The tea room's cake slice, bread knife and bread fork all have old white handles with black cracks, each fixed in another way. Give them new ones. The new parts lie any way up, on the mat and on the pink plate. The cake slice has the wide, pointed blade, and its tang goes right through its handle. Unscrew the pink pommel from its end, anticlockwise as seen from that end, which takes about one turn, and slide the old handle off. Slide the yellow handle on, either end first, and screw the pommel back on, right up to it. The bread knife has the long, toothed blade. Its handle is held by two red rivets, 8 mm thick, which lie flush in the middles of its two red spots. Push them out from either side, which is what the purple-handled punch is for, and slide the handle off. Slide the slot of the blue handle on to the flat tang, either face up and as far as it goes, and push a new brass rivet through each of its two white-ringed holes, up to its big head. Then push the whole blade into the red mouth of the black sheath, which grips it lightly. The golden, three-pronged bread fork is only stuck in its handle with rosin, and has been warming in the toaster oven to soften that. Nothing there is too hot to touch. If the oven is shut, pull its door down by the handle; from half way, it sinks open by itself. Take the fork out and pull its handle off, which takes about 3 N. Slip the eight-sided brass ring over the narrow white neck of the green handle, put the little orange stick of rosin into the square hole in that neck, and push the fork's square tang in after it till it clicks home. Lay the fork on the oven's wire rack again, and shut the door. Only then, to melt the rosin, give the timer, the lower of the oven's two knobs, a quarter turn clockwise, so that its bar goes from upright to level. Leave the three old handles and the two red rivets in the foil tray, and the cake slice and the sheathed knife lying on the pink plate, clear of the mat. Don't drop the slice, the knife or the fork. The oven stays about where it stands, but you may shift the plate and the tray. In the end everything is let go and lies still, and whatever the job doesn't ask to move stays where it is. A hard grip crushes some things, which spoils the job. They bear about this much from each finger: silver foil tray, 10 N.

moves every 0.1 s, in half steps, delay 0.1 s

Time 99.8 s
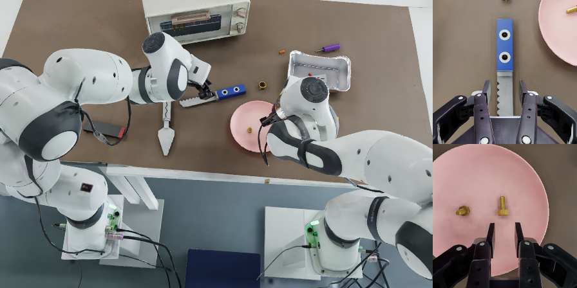C568 R551767377486596524588501547026e604647270 L501768406543589513527501404043e416646322

R492486499
R494492498
R496498498
R498502496
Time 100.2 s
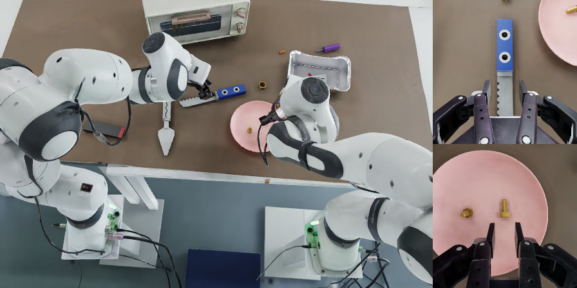C568 R550765377485595526588501547026e604648268 L501768406543589513527501404043e416646322

R500504496
R500504498
R502504498
R500504498
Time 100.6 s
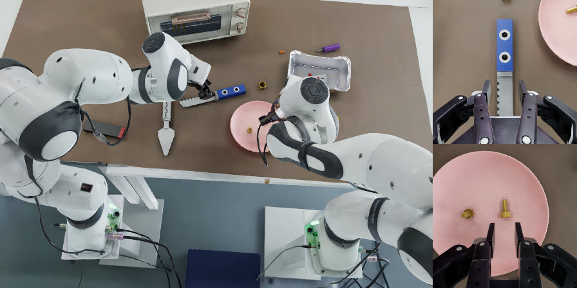C568 R550765377486595526589501546026e604648268 L501768406543589513527501404043e416646322

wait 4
R500504502
R498508502
R498520506
R497534508
R495546512
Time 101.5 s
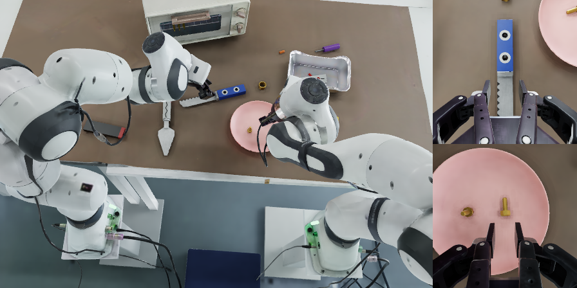C568 R550766376486596525589501546026e604647269 L501768406543589513527501404043e416646322

R491554517
R491546517
R491544519
R493538521
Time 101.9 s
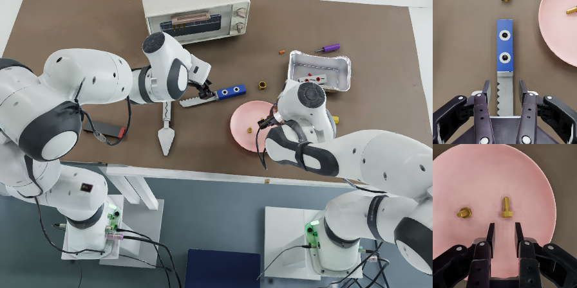C568 R549772376486596525589501546026e602646274 L501768406543589513527501404043e416646322

R495536520
R497528520
R497528520
R497526520
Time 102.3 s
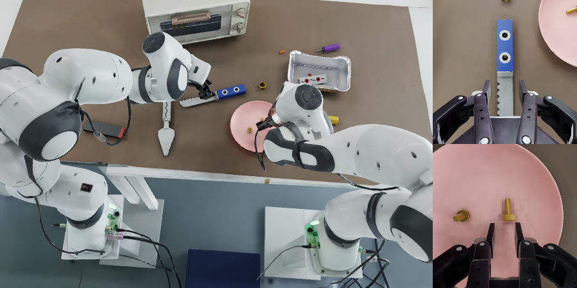C568 R549775377486596525589501546026e601645279 L501768406543589513527501404043e416646322

R497528520
R497524520
R497522518
R497520518
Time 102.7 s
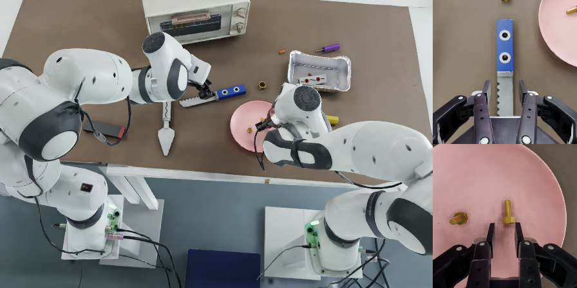C568 R549777377486596525589501546026e600645281 L501768406543589513527501404043e416646322

R497516518
R497514518
R499512518
R499510518
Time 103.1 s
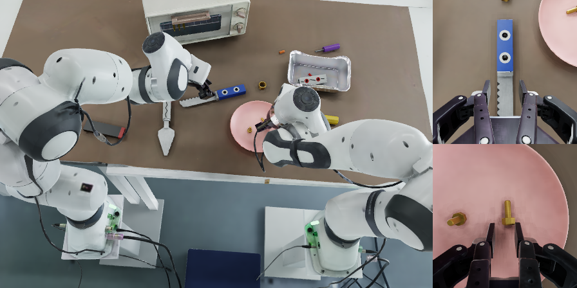C568 R549778377486596525589501546026e599645283 L501768406543589513527501404043e416646322

R499510518
R497510518
R497510516
R497508510
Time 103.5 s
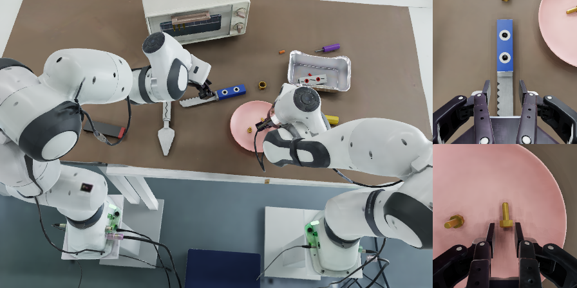C568 R549779379486596526589500546026e599645284 L501768406543589513527501404043e416646322

R495504508
R494498504
R496496502
R500494500
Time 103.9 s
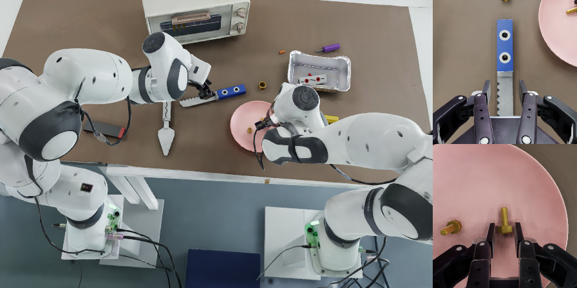C568 R548780380486596525589501546026e598644287 L501768406543589513527501404043e416646322

R502496498
R502498496
R504498496
R504498498
R504498498
R504498498
R504498498
R504498498500498500474
R504498498500498500474
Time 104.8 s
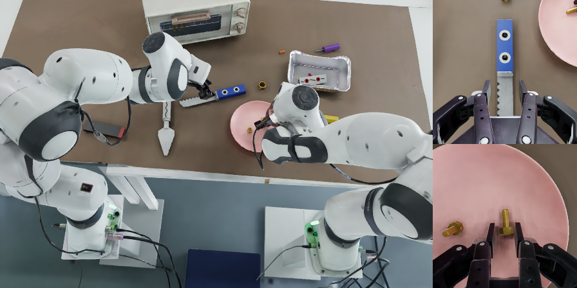C568 R548779380486596525589501546020e598644287 L501768406543589513527501404043e416646322

R504498498500498500475
R504498498500498500484
R504498498500498500484
R504498498500500500484
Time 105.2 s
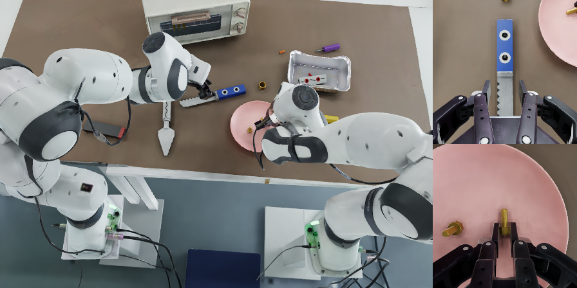C568 R548779380486596525589501546015e598644287 L501768406543589513527501404043e416646322

R502498496
R500498494
R500498494
R500498496
R500492496
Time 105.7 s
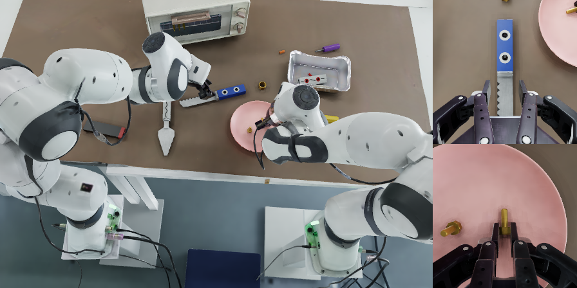C568 R548779380486596525589501546015e598644286 L501768406543589513527501404043e416646322

R500486496
R500466498
R498450502498502504490
R494436506494506506490
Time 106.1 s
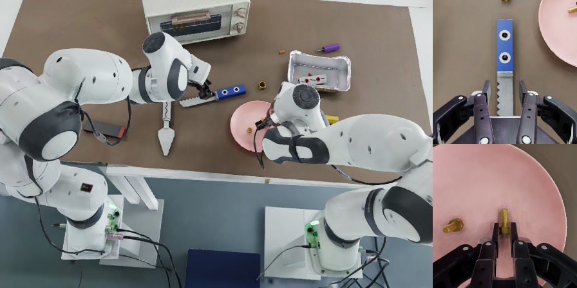C568 R549777379486596524589501546015e599645283 L501768406543589513527501404043e416646322

R489426513489510511490
R481428519481516515490
R476436526473520518490
R472446532467522520490
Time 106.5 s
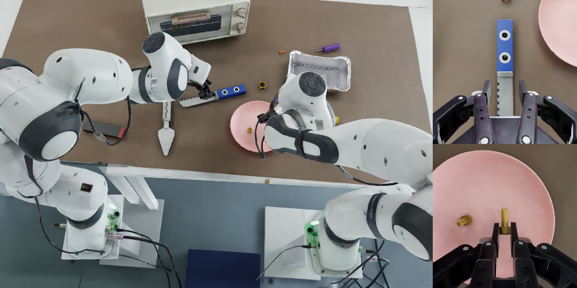C568 R549767380483597518591509540015e603645278 L501768406543589513527501404043e416646322

R469454536463524521490
R465464541461526521490
R463474547457530519490
R460488555455532517490
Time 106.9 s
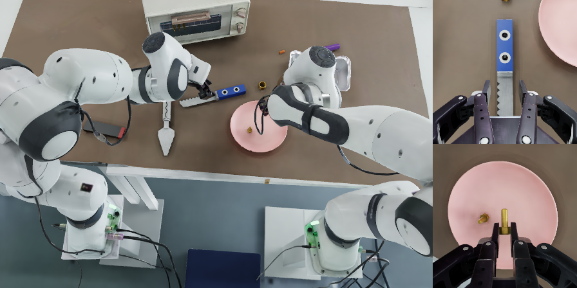C568 R546759381474597504593524528015e604645280 L501768406543589513527501404043e416646322

R459500565451534516490
R457510571451532514490
R457516575449532512490
R457518577449532510490
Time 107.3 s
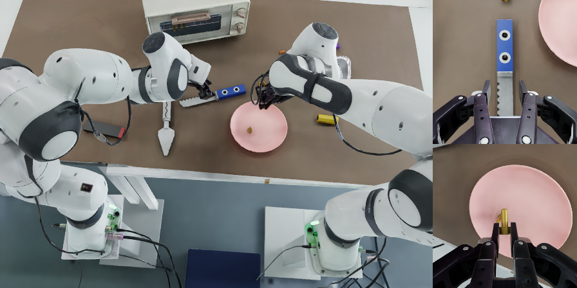C568 R542756385467594487594534509015e602644292 L501768406543589513527501404043e416646322

R456518579446532508490
R456516579446532506490
R456516579446532506490
R456516579446530504490
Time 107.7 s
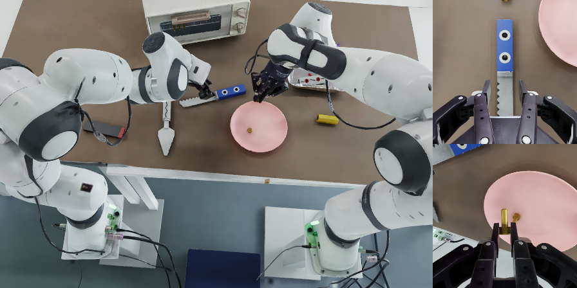C568 R537755391462588470592536488015e599646308 L501768406543589513527501404043e416646322

R457518577446530504490
R457520577446528502490
R459520577446528500490
R459524577446526498490
